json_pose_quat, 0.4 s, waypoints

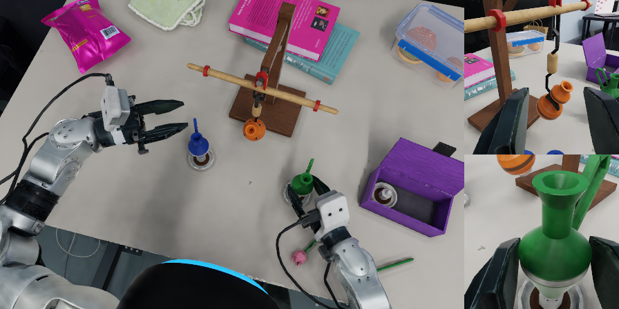R 301 -93 69, 76 61 -20, 62 -78 -2, 42. L 322 142 200, 48 -88 1, -88 -48 -1, 34. Camera 88 -9 693, 36 9 -93, 25 -97 0
{"right": {"position": [0.301, -0.093, 0.069], "rotation": [0.215, -0.733, -0.251, -0.595], "gripper": 0.042}, "left": {"position": [0.322, 0.142, 0.200], "rotation": [0.359, 0.605, -0.360, 0.613], "gripper": 0.034}}

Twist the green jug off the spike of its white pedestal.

{"right": {"position": [0.300, -0.091, 0.096], "rotation": [0.217, -0.728, -0.252, -0.599], "gripper": 0.028}, "left": {"position": [0.299, 0.117, 0.178], "rotation": [0.311, 0.605, -0.377, 0.629], "gripper": 0.048}}
